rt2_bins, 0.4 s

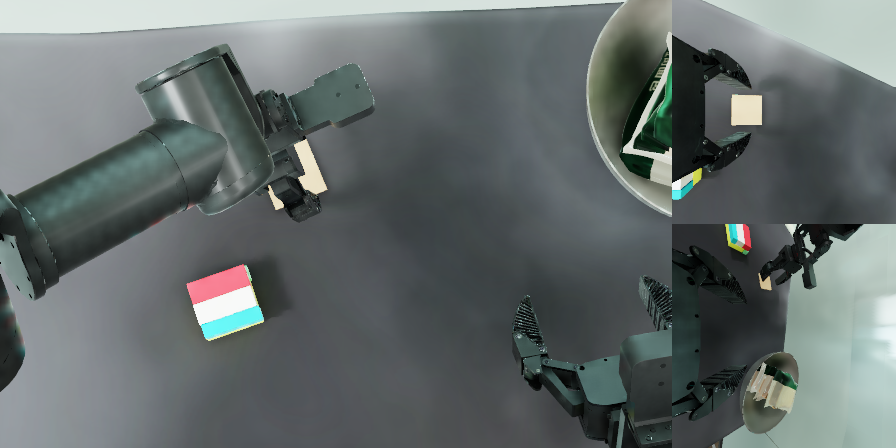R 268 -235 210, 81 9 -58, 13 -99 2, 105. L 441 39 36, 7 -20 -98, -94 -34 0, 81. Camera 153 6 1215, 18 -1 -98, -5 -100 0

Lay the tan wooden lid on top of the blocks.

0 128 128 128 128 128 128 0 129 128 121 130 129 127 58
